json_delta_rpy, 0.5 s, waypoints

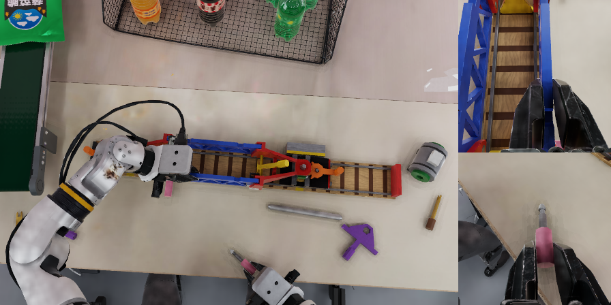R 127 -72 25, 52 61 -59, 77 -64 1, 13. L 301 46 69, -5 -72 -69, -100 6 1, 8. Camera 139 -29 850, 26 1 -97, 3 -100 0

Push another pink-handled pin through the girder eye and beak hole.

{"right": {"position": {"x": 2.7, "y": 1.3, "z": 13.5}, "rotation": {"roll": 0.9, "pitch": -0.3, "yaw": -0.2}, "grip": 0.00}, "left": {"position": {"x": -0.8, "y": 1.7, "z": -2.5}, "rotation": {"roll": 0.4, "pitch": 0.2, "yaw": 0.4}, "grip": 0.00}}
